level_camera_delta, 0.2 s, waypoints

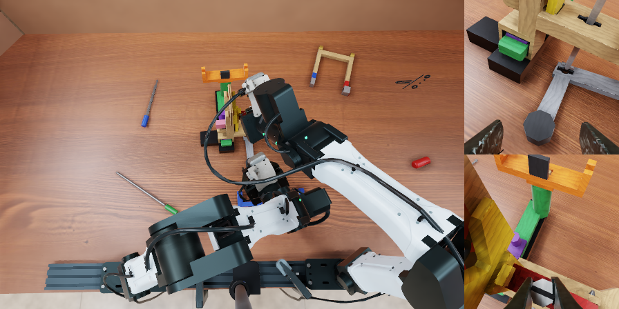R 47 612 309, -32 71 63, 89 0 45, 15. L 58 727 205, -33 49 81, 87 -17 46, 55. Camera 787, 0 95 31, 100 0 0

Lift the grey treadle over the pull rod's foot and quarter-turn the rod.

R500500500500500500485 L497508504499500501501
